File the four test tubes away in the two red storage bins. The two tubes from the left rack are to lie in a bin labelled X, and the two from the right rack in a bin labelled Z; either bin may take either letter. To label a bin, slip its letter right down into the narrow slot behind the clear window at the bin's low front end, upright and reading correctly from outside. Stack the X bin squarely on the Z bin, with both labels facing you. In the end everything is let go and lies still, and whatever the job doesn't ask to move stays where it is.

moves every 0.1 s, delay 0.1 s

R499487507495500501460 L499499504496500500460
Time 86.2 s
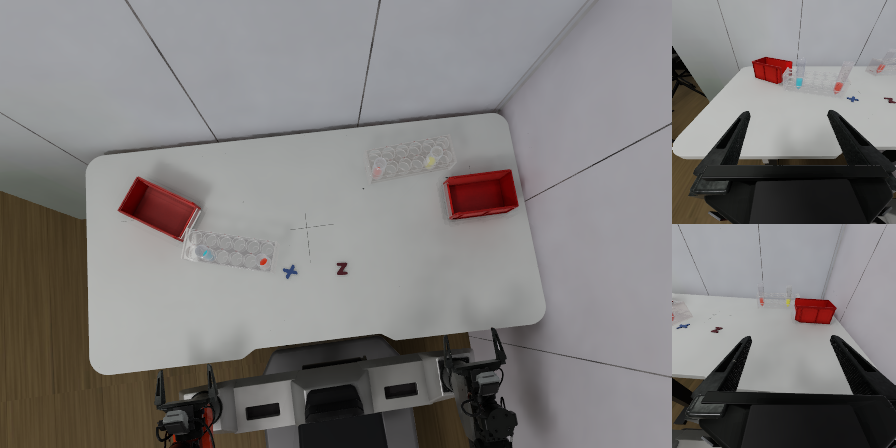C580 R578782237484499599598493516100 L416787215486502599599499514101

R498476515489500503460 L499497507493500499460
R497471518487500503473 L500497509491500499473
R496476520488500503492 L499495513490500499492
R497479523489501503500 L496495517488499499500
R496482526490501502500 L497496520488500499500
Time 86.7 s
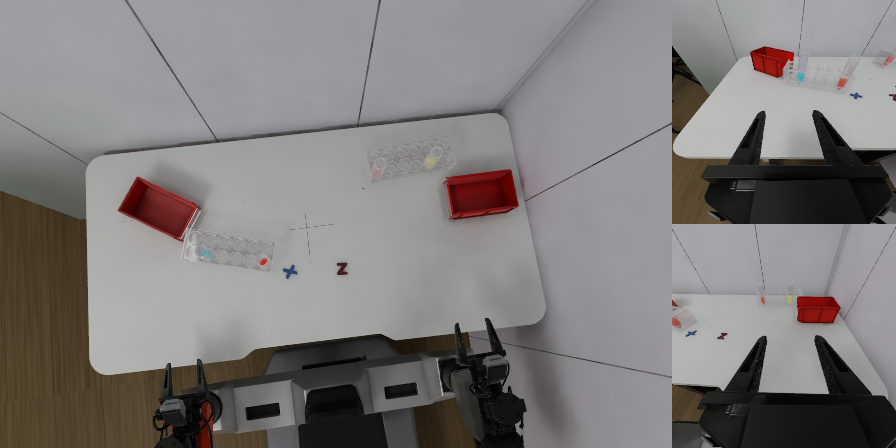C580 R576770245483516597599500517060 L416786220486517597599499515060

R496483528492501502500 L497496521489501499500
R495487529493500502500 L497496522491500499500
R496489530493501503500 L497496522492500499500
R498491531493503502500 L501497522494503499500
R498492532494503502500 L498497522495501499500
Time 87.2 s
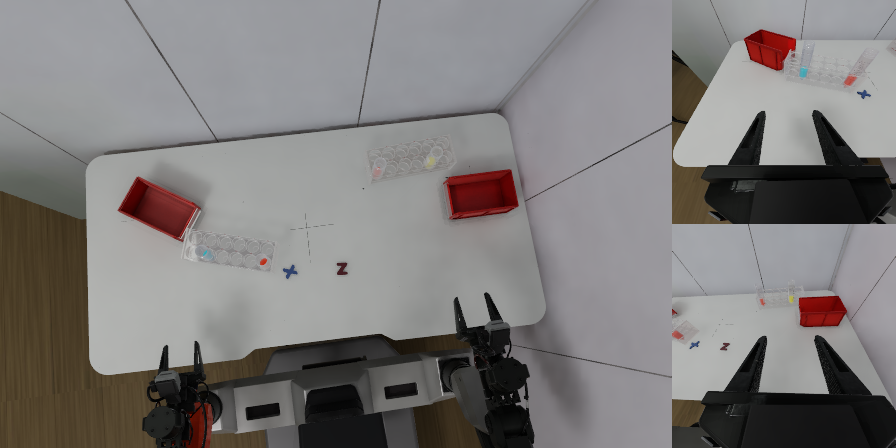C580 R575764258485526595599505515060 L414785229487531594599500514060

R498494533495503501500 L497498522496500500500
R499496533496503501500 L499498523496501500500
R499497533497504501500 L501498523497502500500
R499498533497505500500 L501498523498503500500
R498500533497505499500 L503499522498503500500
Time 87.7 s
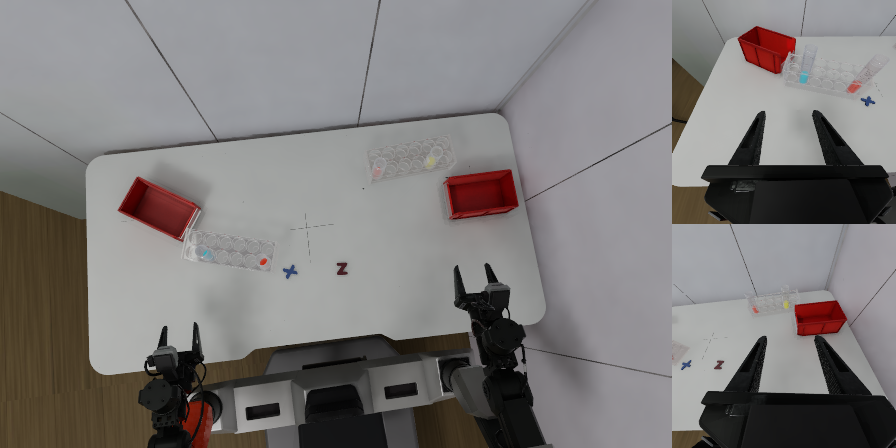C580 R574761275492532594600507506060 L414784241489537592599500512060

R498501533497505499500 L503499522498503500500
R498503533498506500500 L504499523499503500500
R498503533499506500500 L505499523500503500500
R497505532499506499500 L506500522500504500500
R497506532499506498500 L506501522500504500500
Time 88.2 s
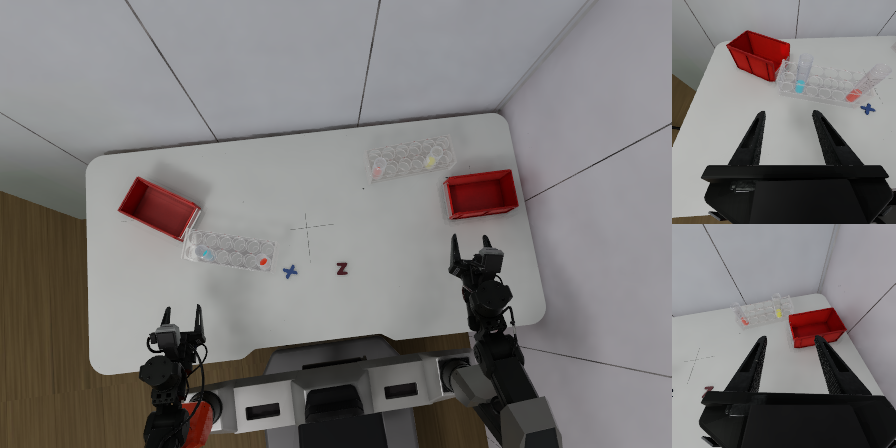C580 R574761290502535594600505496060 L415784250492538592600500509060

R496508532499506498500 L507501523500504500500
R496508532500507499500 L508502523501504500500
R495510531501507499500 L508502522501504500500
R494511531501507498500 L508503521500504500500
R493513530500507498500 L509503522501504500500
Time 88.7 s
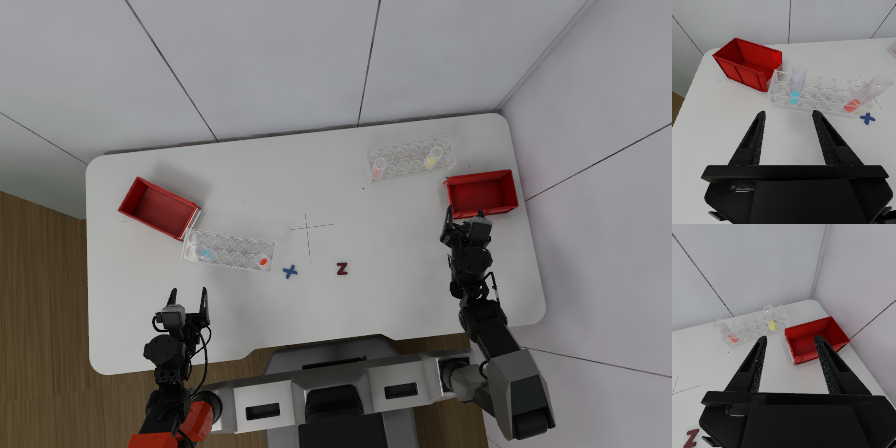C580 R573764306515533593599502484060 L418785260497537593600500504060

R492514530501507499500 L509503522502504500500
R491515529502507499500 L509505521501504500500
R491517528502507498500 L509505521501504500500
R490519527502507498500 L509506521501504500500
R489521526502507498500 L509506521501503500500
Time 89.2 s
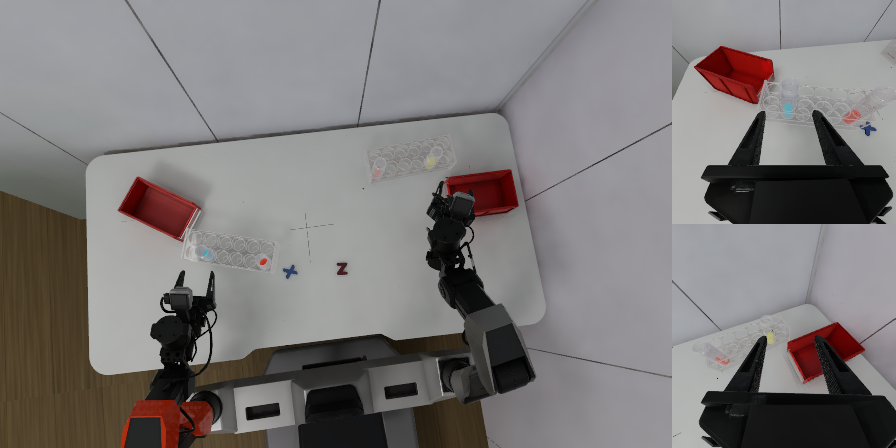C580 R570772321530529591595499469060 L421787271502535594600499498060

R488523524503507499500 L506504513
R488524522503507499500 L504501505
R492516513501503499500 L501499502
R493514510501503500500 L501498501
R494511510503504500500 L501497501
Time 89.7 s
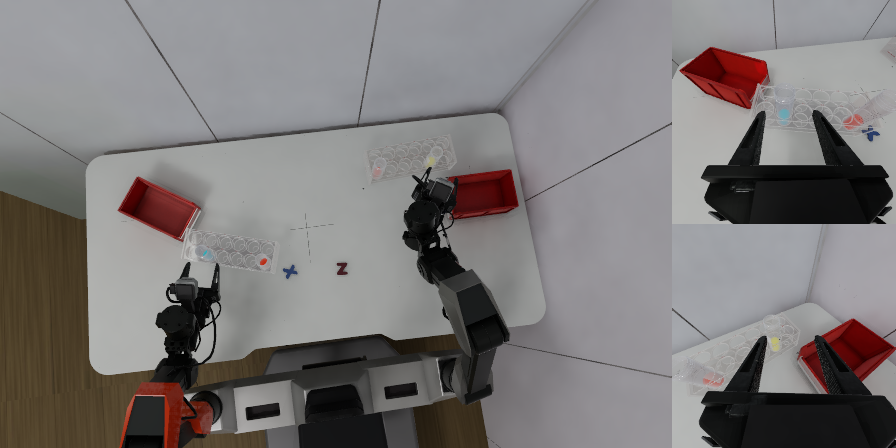C580 R566781330539526588592498460060 L423789274504536593600500496060

R492515511503504500500 L501497501
R495513506 L501498501
R495508505
R496505505502502500500
R496506505
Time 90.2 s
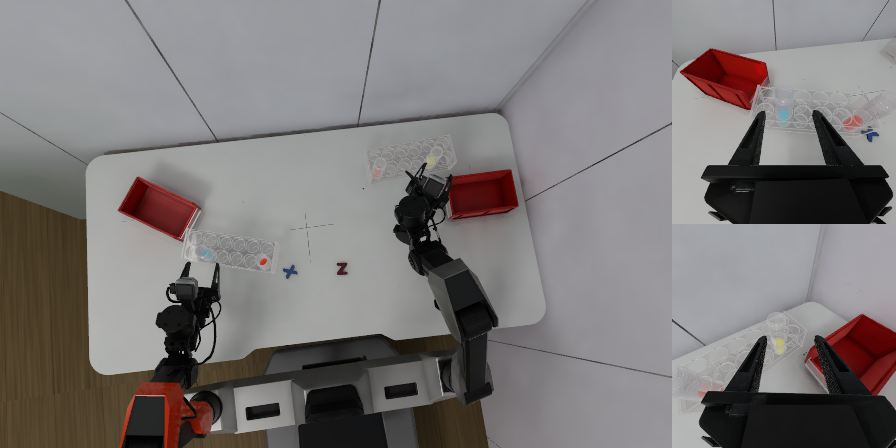C580 R564786334544523587589499455060 L423789274504535594600500496060

R496509504500501500500
R497506503501502500500
R497505503
R496506503501501500500
R497505502
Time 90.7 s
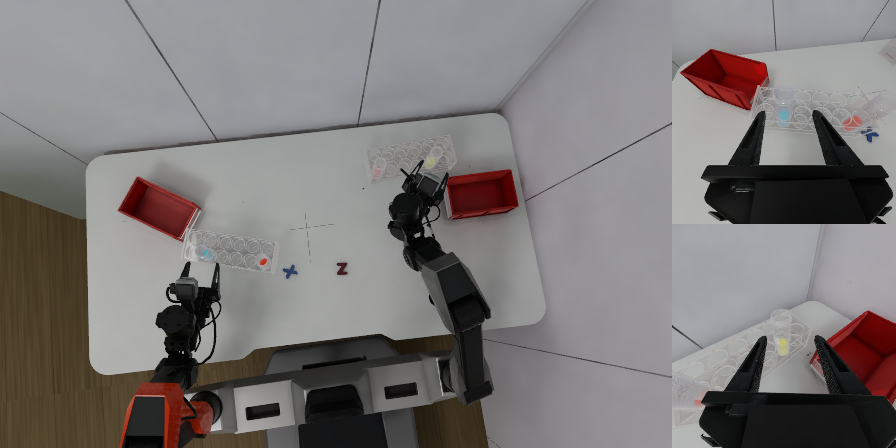C580 R563789336547521586588499453060 L423788275504535594600500496060

R497502501
hold
hold
hold
R502500509 L498503508
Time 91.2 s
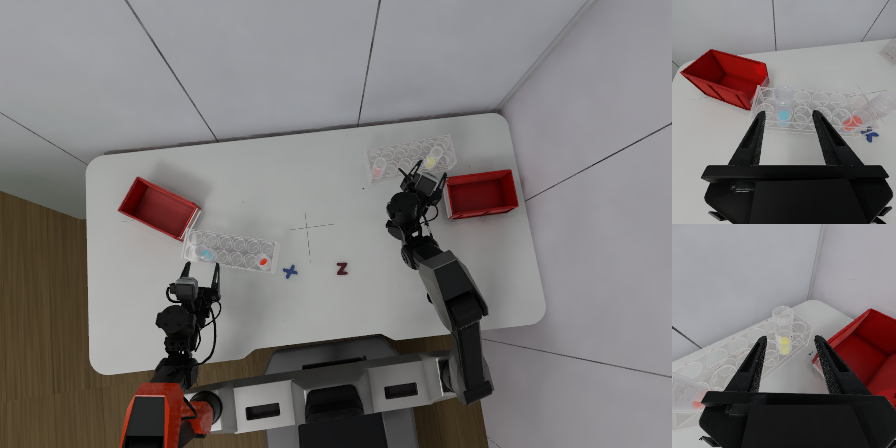C580 R562790336547521586588499452060 L423788275504535594600500496060

R504502517 L497506514
R506504519 L496509516
R507505511 L497508510
R507503508 L498505508
R506502508 L498504508
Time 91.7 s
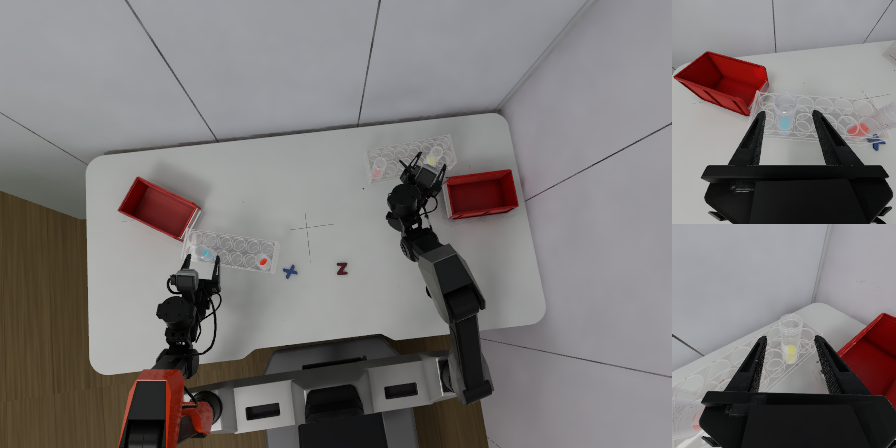C580 R562790342546520587588501453060 L423790280504534594600499495060

R507503509 L498505509500499501500
R507504508 L498505508
R506504507 L499505507
R506503507 L499505507
R506503507 L499505507
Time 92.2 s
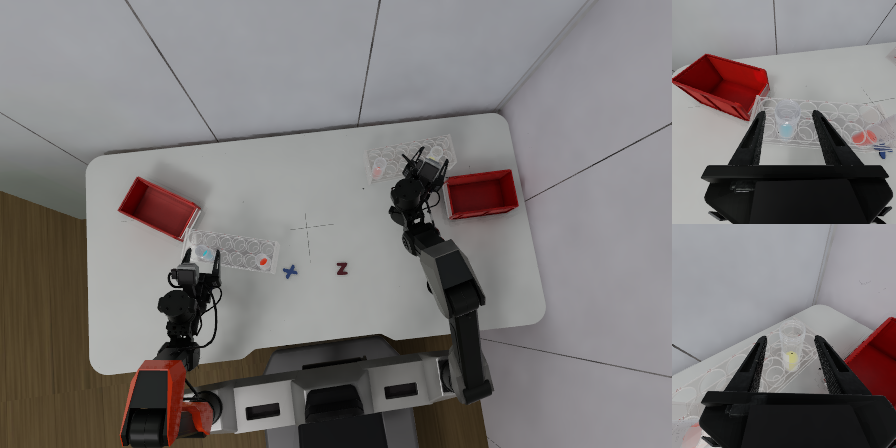C580 R564791346546520586588501453060 L423791283504534594600500496060

R505502505 L499504505
R504502502 L499502502
R502501501
R502501501
R502501500
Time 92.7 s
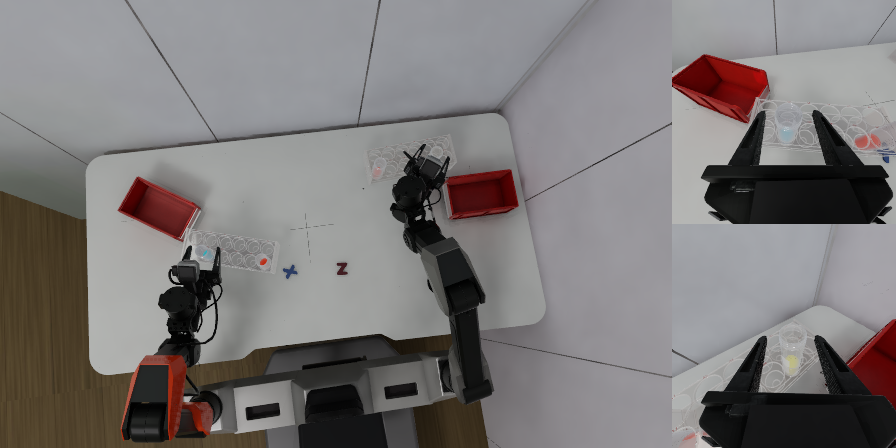C580 R565791347546520586588501453060 L423792284504534594600500496060

R502502500
R502501500
hold
hold
hold
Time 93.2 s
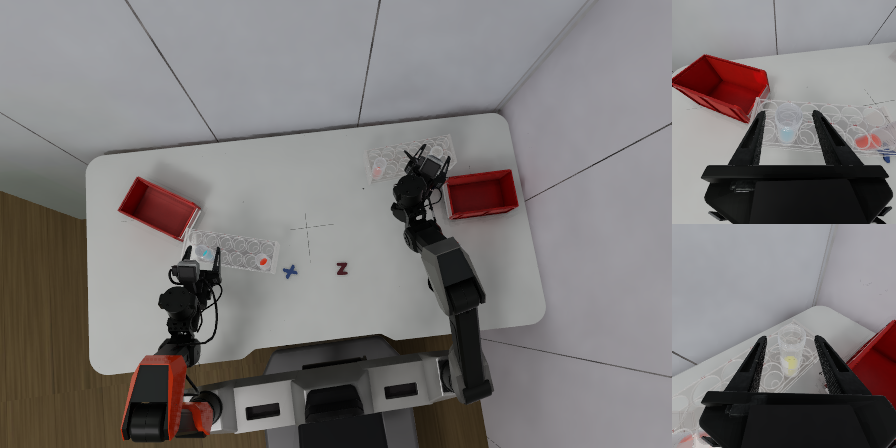C580 R565792347546520586588500453060 L422792284504534594600500496060

hold
R500500500500500501492 L500501500500500500492
R500500500500500501492 L500500500500500500492
R500500500501500500484 L500501500500500500484
R500499500501500500484 L500500500500500500484
R500500500500500501484 L500500500500500500484
R500500500500500500484 L500500500500500500484
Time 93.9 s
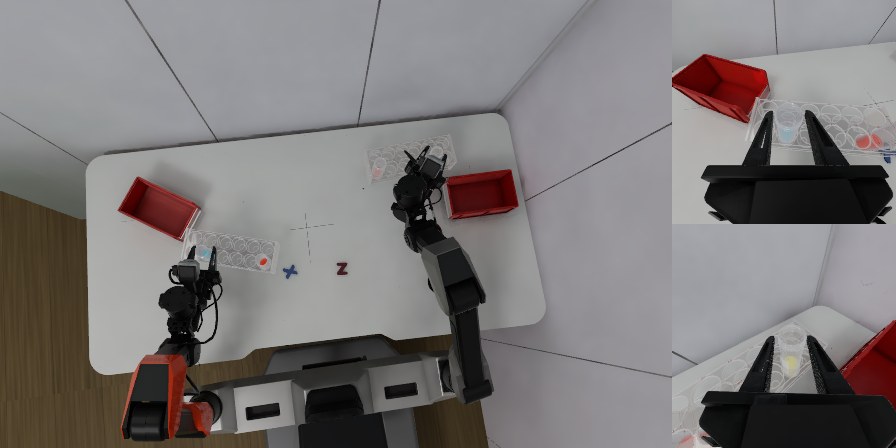C580 R565792348546520586588500453038 L422792285504534594600500496038

R500499500500500500484 L500500500500500500484
R500500500500500500484 L500500500500500500484
R500500500500500500492 L500500500500500500492
R500500500500500500492 L500500500500500500492
R500482500500500500492 L500483500500500500492
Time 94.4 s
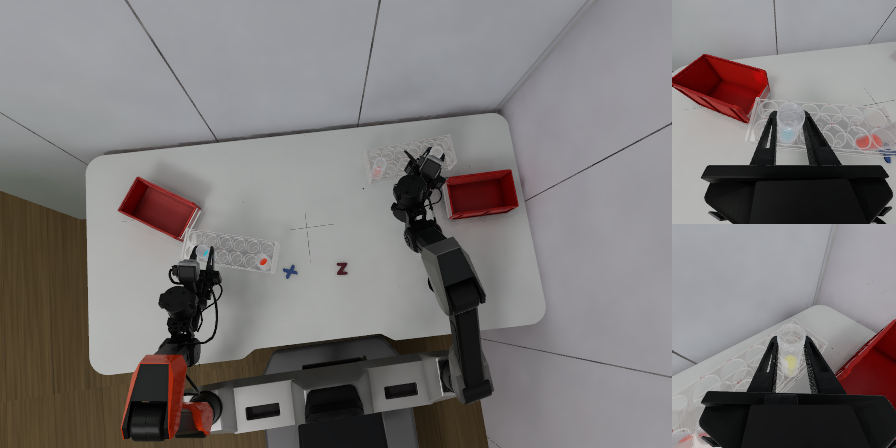C580 R565792348546520586588500453029 L422792285503534594600500496030

R500465500 L501466500
R500450501 L501452500
R500445501504500501490 L500447502504500500490
R501452499501501503490 L498451503502499499490
R502458497499501505490 L497452504501497497490
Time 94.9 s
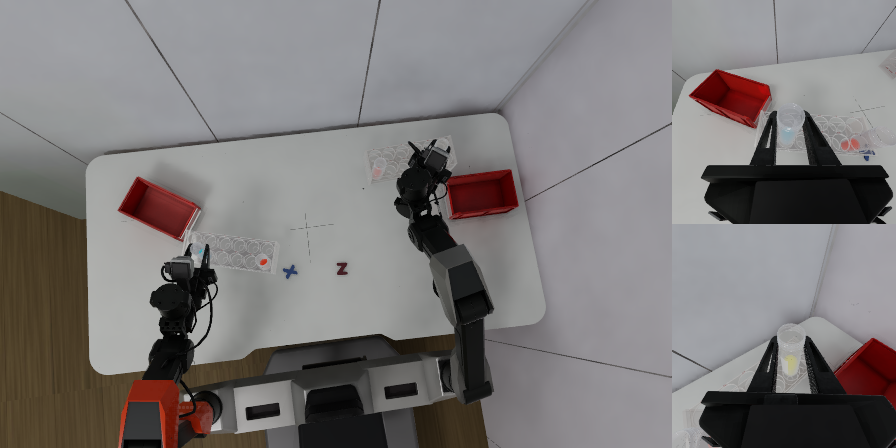C580 R565777347546522586588500453029 L423778284503537593600500496030

R505474493497502511490 L490468509498492493490
R508490489495504516490 L484484513495488490490
R513501487492506516490 L481497515493487489490
R514503487492506516490 L481502516492487488490
R516504487493507516490 L481502515492487488490
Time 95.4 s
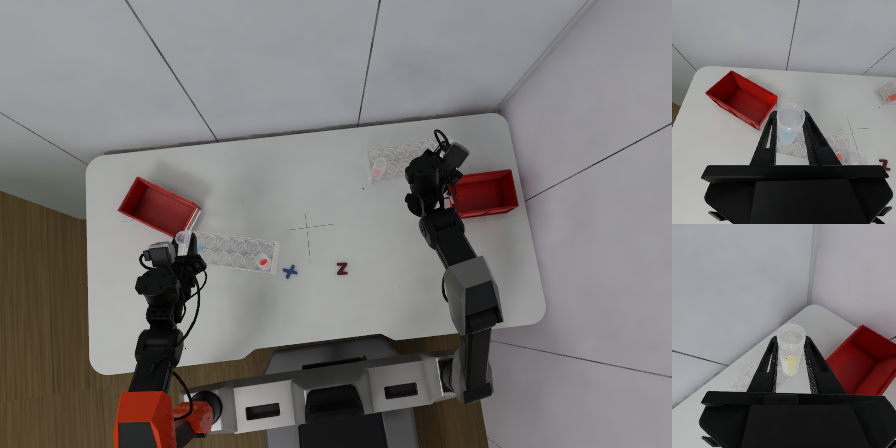C580 R569771343544541580583514447029 L417768289494544590598486513030

R518503486494508516490 L481502516492487489490
R519504485493509515490 L481503516492487489490
R520505485493510515490 L481505516492486488490
R521505486494511515490 L480506516492486488490
R522508486493511514490 L480506516492487489490
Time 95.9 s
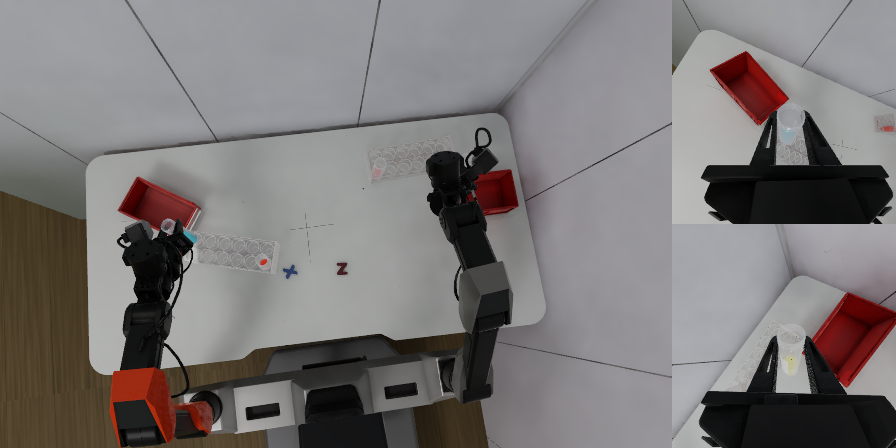C580 R577775335541563566568528432029 L408771296486559579587470538030

R523510486493512514490 L480507516493487489490
R524510486493512514490 L481508516493487489490
R524510485493513513490 L481510515492487488490
R525509485494514512490 L481510516492486488490
R523509486494512511490 L482510515493487489490
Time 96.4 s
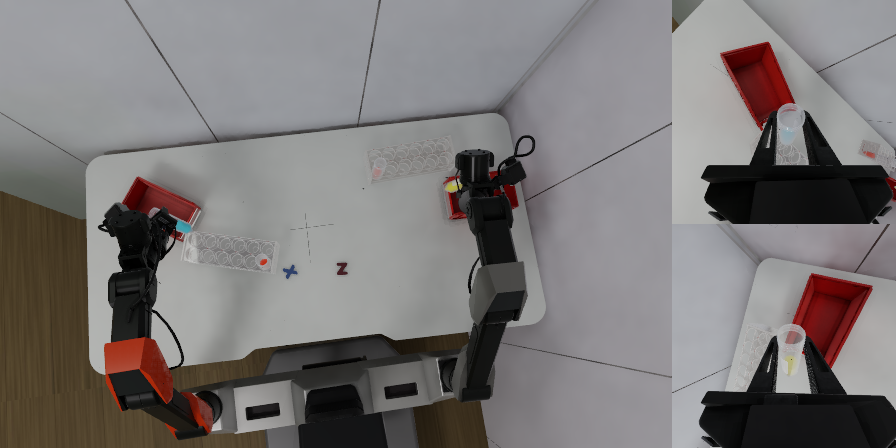C580 R589780327534581547542532415029 L398776303482574564566461564030

R520508488495510510490 L485509513494490491490
R517506491496509508490 L487508511495492493490
R510503496498505504490 L492504507498495496490
R508503497498504503490 L494503506499496497490
R507504496498505504490 L495503504498496496490
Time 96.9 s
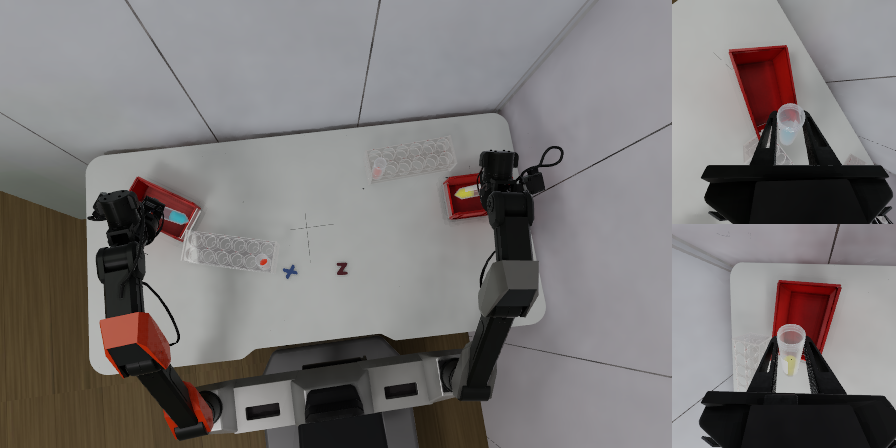C580 R596783323530588538528530409029 L394780307483581556554460574030

R508504496498505504490 L494502505498496496490
R507503496498504503490 L494504505498496496490
R506502497499504503490 L494504505498496496490
R506502497499504503490 L494503504499496497490
R507503496498504503490 L494503505499496497490
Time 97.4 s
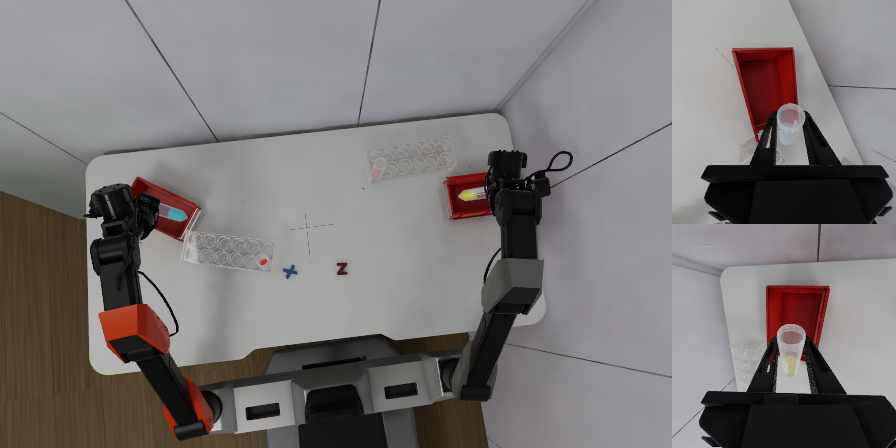C580 R599784321527590533520528406029 L392781308484584552547460578030

R505502498499503502490 L496502503499497497490
R502501500 L498501503
hold
hold
L499498500
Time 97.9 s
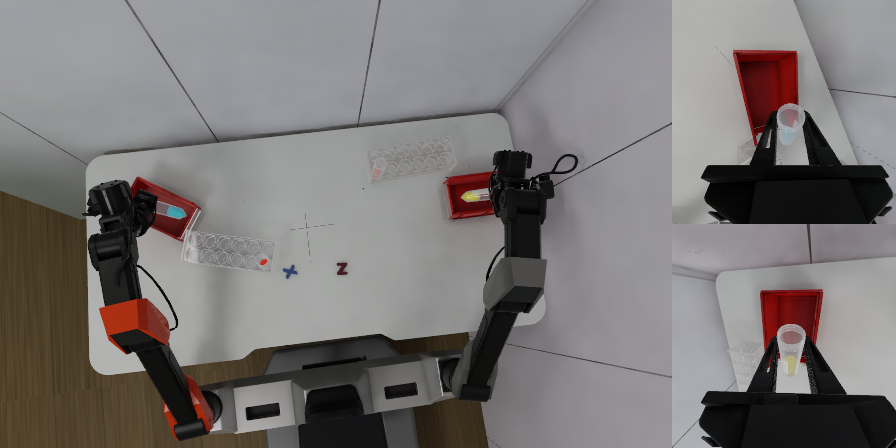C580 R601785320527591531516527405029 L390783310485585550544460580030

L500498500
hold
hold
hold
R501511503 L497511503499500500490
R502521507 L495522507498500500490
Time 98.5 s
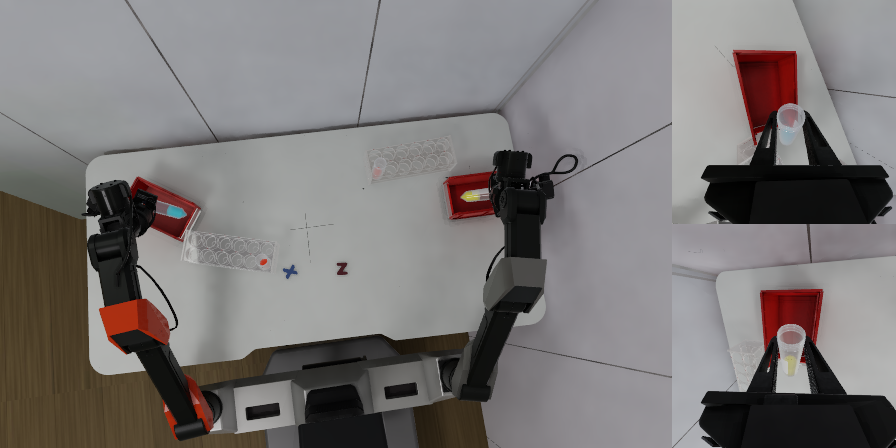C580 R601786321527591532516528405029 L390782310485584551544459580030

R503528507498501500490 L494529508497500500490
R504529507 L495533508496499499490
R504527507 L495530507496499499490
R503523505 L495524507
R503518505500501500490 L496519506
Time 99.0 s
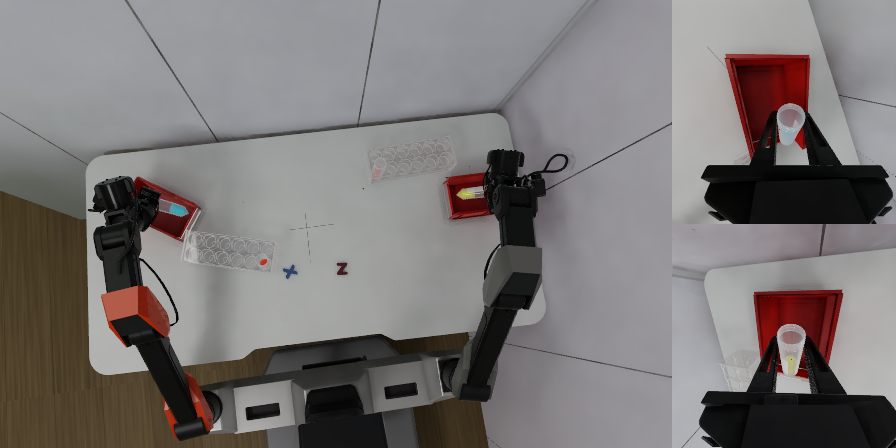C580 R601798324527592530515527405029 L388796314486587547542463583030

R503511503 L497511504
R503509502 L498509502498500500490
R502509502 L498509503
R502509502 L498510504
R502510501 L498510502
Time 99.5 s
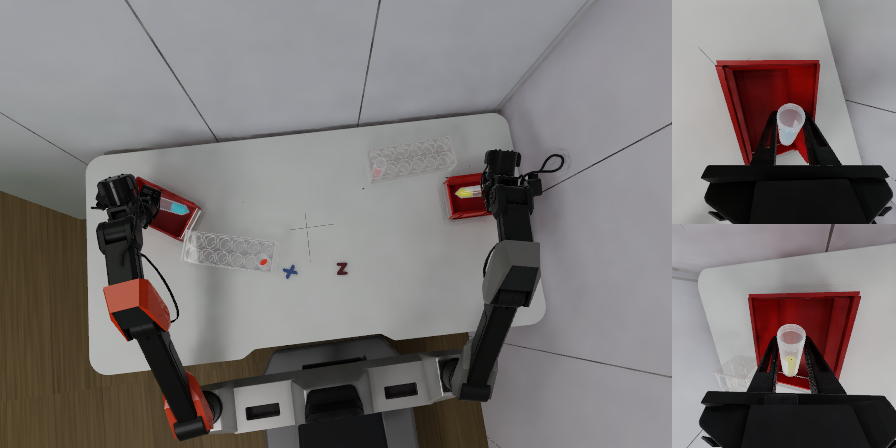C580 R602802326527591531515528405029 L387800315486588546542464583030

R502508502 L498507502
R502508502499501500490 L498508502499500500490
R503508502 L498508503
R502506501 L498506502
R502502500 L499503500
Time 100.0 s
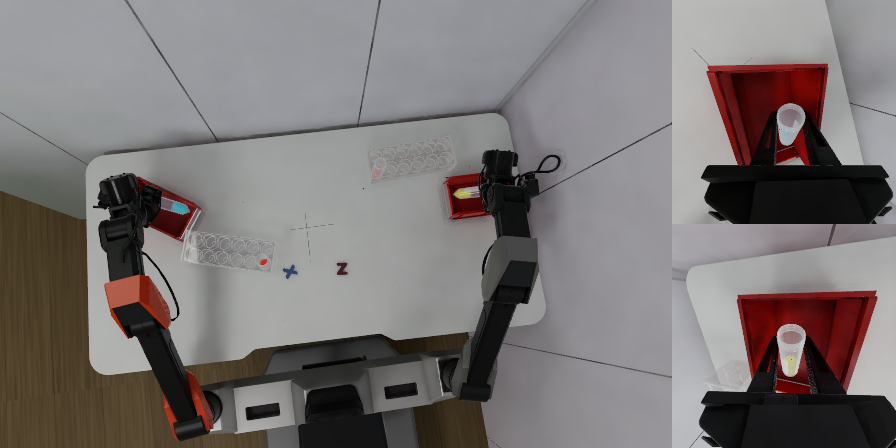C580 R602806326527592529514526405029 L386804316486588545542464584030

hold
hold
hold
hold
R501500500500500500514 L500500500499500500514
R501500500500500500509 L500500500499500500509
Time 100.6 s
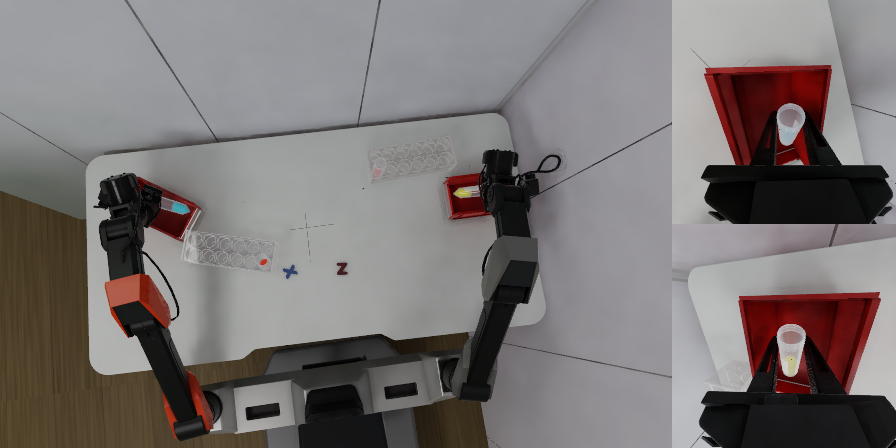C580 R602806327527592530514527405030 L386804316486588545542464584031

R501500500500500500505 L500499501500500501505
hold
hold
hold
R495483495 L503482491
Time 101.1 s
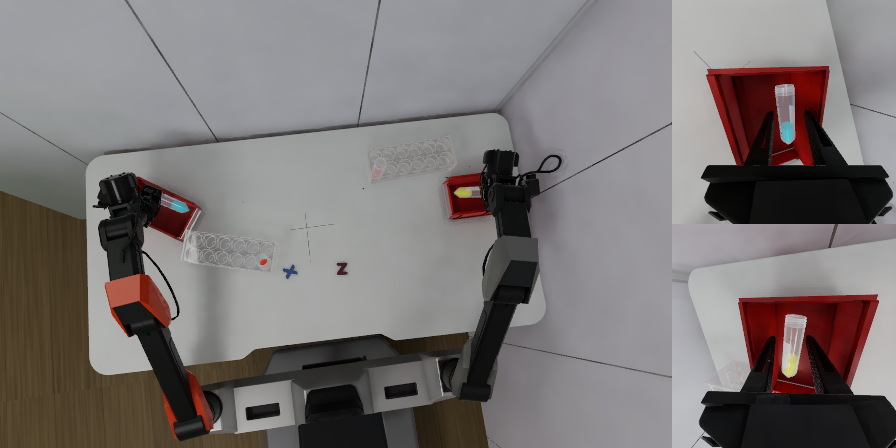C580 R602806327527592530514527405038 L386804317486588545542464584038

R490466490 L506465482
R483456491503498498500 L512455480503504503500
R479454495506495496500 L516454482505508506500
R472468498506490493500 L525471480504512508500
R471478502508487490500 L529483482504515510500
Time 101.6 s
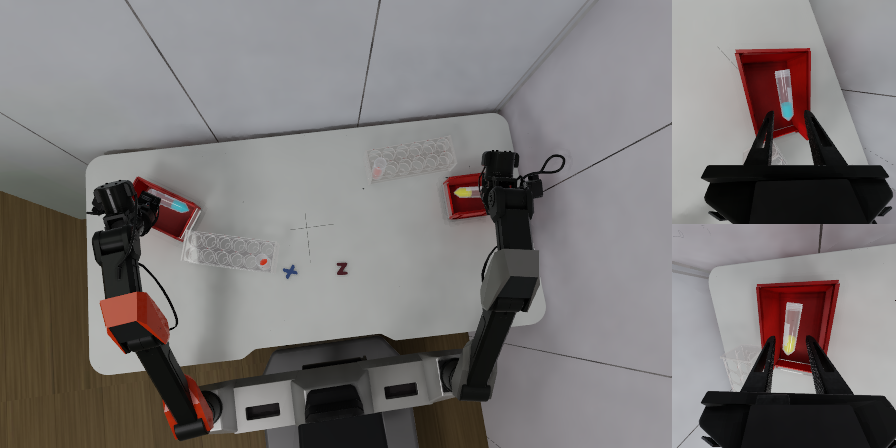C580 R598791323529590533517529406038 L390789309484586548549465580038

R468486502507485490500 L532493479503515510500
R468489501507485490500 L531494479504514510500
R469489502508485490500 L531495477505513509500
R469489501507485490500 L530495477505513508500
R470491501507486490500 L529498476505512508500
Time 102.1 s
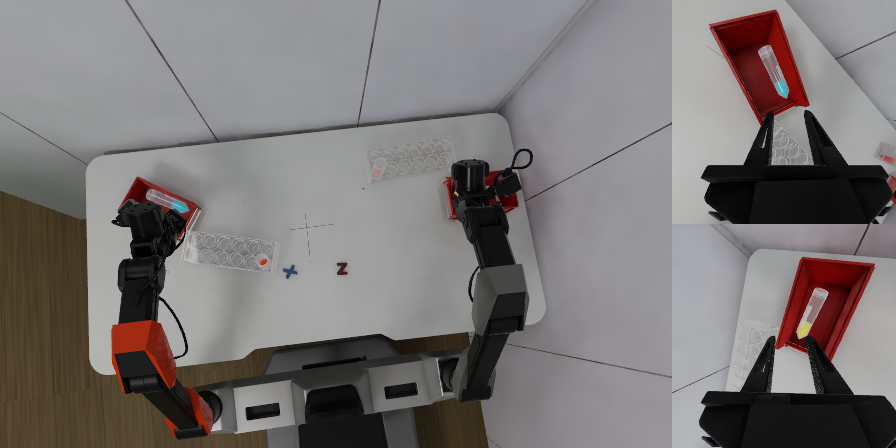C580 R584784325534578552545536418038 L404785300482579558572470562038

R469492502508486490500 L529500476506512508500
R469495501508486489500 L530501475506512508500
R469496501507485490500 L529501475506511508500
R468498501507485490500 L528502476506511507500
R470498501508486490500 L528503476506511507500
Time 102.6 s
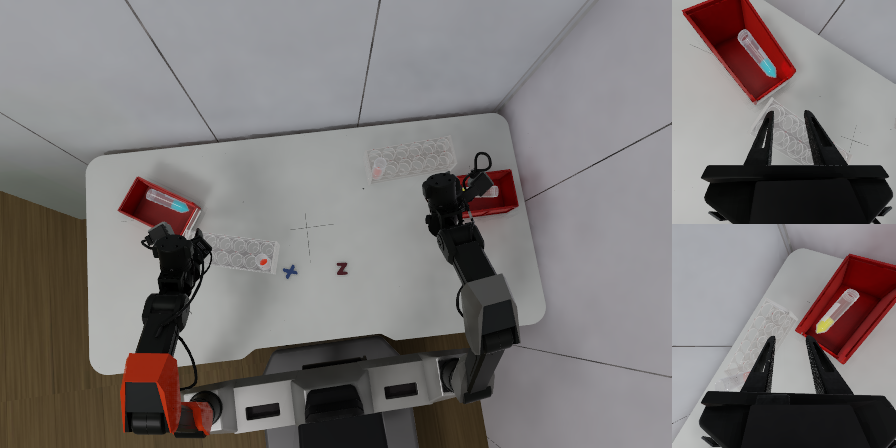C580 R571781326532563571569535437038 L417785290484570569587476544038

R469500500507486490500 L528504476507510507500
R469501501507486490500 L529504475507510507500
R469503501508486490500 L529505476508510507500
R469505501508486490500 L529504477508511506500
R470507500507486489500 L530506477508511506500
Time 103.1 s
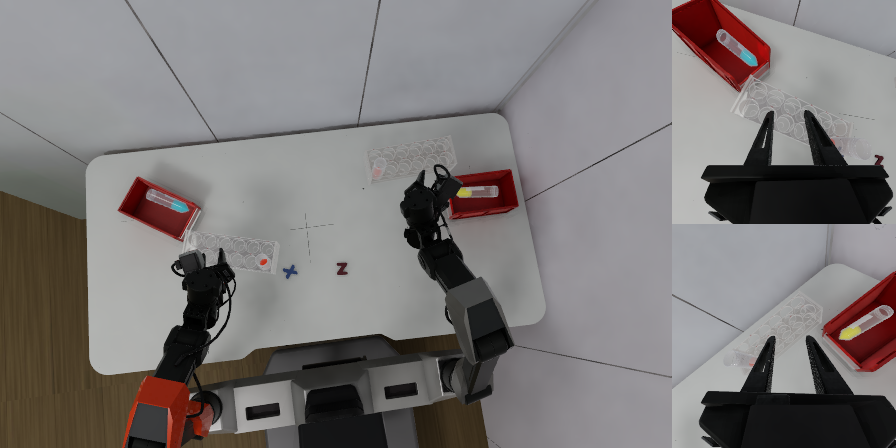C580 R557780328523546586587528461038 L430787280488558580595483526038

R470508501507486489500 L530505478510510507500
R470512501506486489500 L532506478510511507500
R469513501506486490500 L532506479510511506500
R480510500504491494500 L520504487506507503500
R483510500503492495500 L518504491506507503500
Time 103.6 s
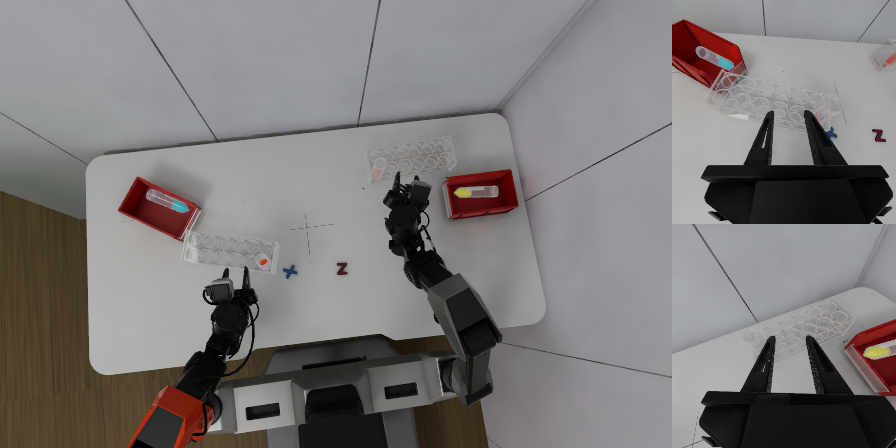C580 R544783329510531594598515485038 L444788271496543590599491508038

R482508501504491494500 L520502493509507504500
R480509500504491494500 L521506491508507504500
R486510499502495496500 L514507493504504503500
R488508500501496497500 L511504497503504502500
R488506500502495496500 L512501500505504502500
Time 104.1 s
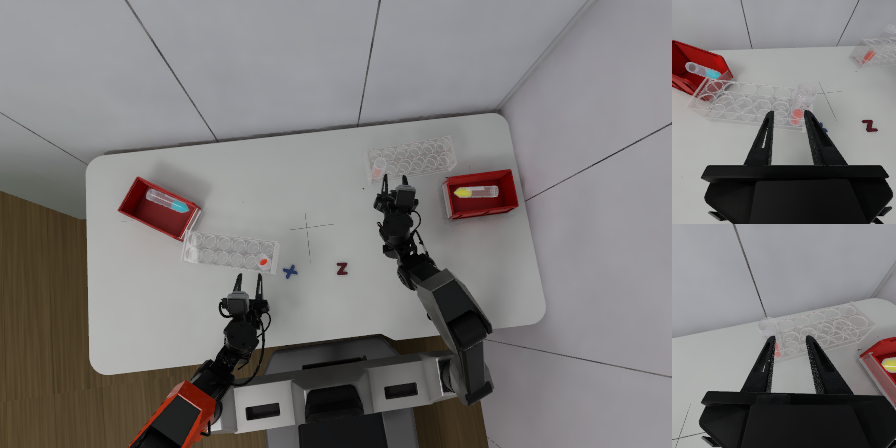C580 R537786329502525597600508496038 L452789268503531595600496499038

R489506500502495496500 L511502501505503502500
R490507499501495497500 L510504500503503502500
R490506500501496497500 L508503500503503502500
R490505500502496497500 L508502499504503502500
R490505500502496497500 L508502499504503501500
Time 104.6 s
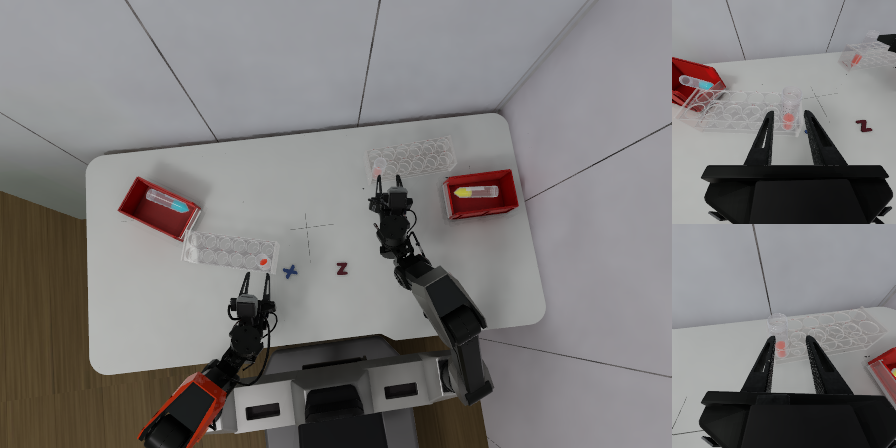C580 R533788330497521598600503503038 L456788269507523597600498493038

R493505499501497498500 L507503499502502501500
R495503499 L504503499
R496502499 L502501499
R497501499
R497501499
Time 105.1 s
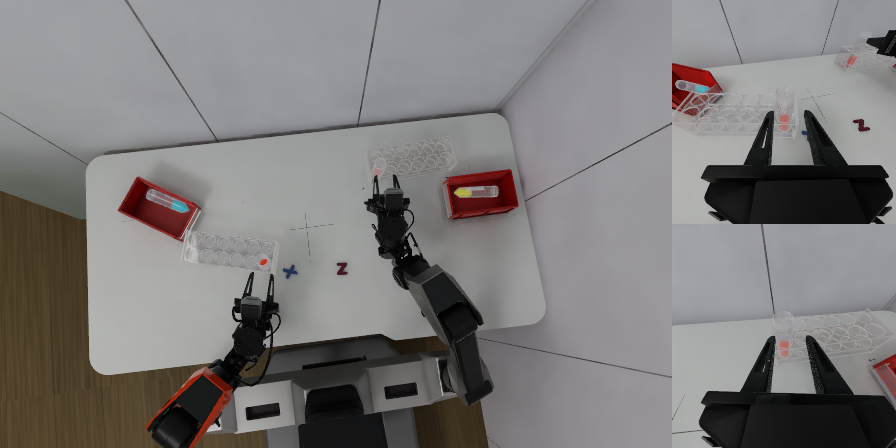C580 R532789330495520598600501505038 L458789269509521597600500491038

R497501499
R497501499
hold
hold
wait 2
R499502508500500500522 L498502508500500500522
